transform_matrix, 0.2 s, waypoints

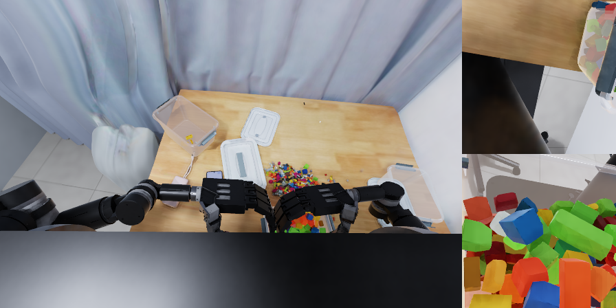R 227 -283 169, -89 46 5, 32 69 -64, 106, tips -36 85 167, 35 199 218, 31 226 194, 30 242 161. L 223 -18 239, -87 -49 -5, -42 67 61, 107, tips -30 -94 161, 30 -207 205, 24 -232 180, 23 -249 148. Base. Camera 114 1 914, 50 1 -86, 1 -100 0
right matrix: 0.328 0.323 -0.888 0.227 0.556 0.693 0.458 -0.283 0.764 -0.644 0.047 0.169; gripper: 0.106; thumb: -0.036 0.085 0.167; index: 0.035 0.199 0.218; middle: 0.031 0.226 0.194; ring: 0.030 0.242 0.161
left matrix: 0.266 -0.416 -0.870 0.223 -0.555 0.671 -0.491 -0.018 0.788 0.613 -0.053 0.239; gripper: 0.107; thumb: -0.030 -0.094 0.161; index: 0.030 -0.207 0.205; middle: 0.024 -0.232 0.180; ring: 0.023 -0.249 0.148
base: 0.000 0.000 0.000

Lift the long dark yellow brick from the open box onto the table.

right matrix: 0.327 0.323 -0.888 0.227 0.557 0.693 0.457 -0.283 0.763 -0.644 0.046 0.167; thumb: -0.036 0.084 0.168; index: 0.035 0.199 0.219; middle: 0.032 0.226 0.194; ring: 0.031 0.242 0.161
left matrix: 0.266 -0.416 -0.870 0.223 -0.556 0.671 -0.490 -0.018 0.788 0.614 -0.053 0.239; gripper: 0.106; index: 0.031 -0.207 0.205; middle: 0.025 -0.232 0.180
